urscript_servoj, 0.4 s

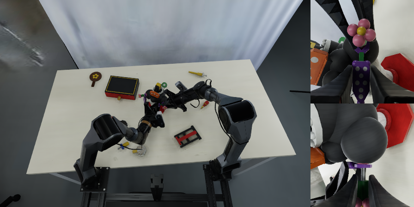R joints 15 105 -58 63 50 -10, 323 -67 130, 11 71 -69, -30 -64 -71, 12. L joints -57 116 -40 -35 -60 73, 328 -21 109, 85 -47 -23, -39 -27 -88, 19. Camera -161 4 934, 53 -2 -85, -5 -100 -1
servoj([0.2623, 1.8294, -1.0152, 1.0970, 0.8690, -0.1793]) # right
rq_move(224) # right
servoj([-1.0017, 2.0288, -0.6895, -0.6070, -1.0535, 1.2746]) # left
rq_move(206) # left

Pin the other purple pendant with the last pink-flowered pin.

servoj([0.2591, 1.8550, -1.0405, 1.0948, 0.8712, -0.1684]) # right
rq_move(255) # right
servoj([-1.0007, 2.0288, -0.6895, -0.6051, -1.0538, 1.2746]) # left
rq_move(241) # left
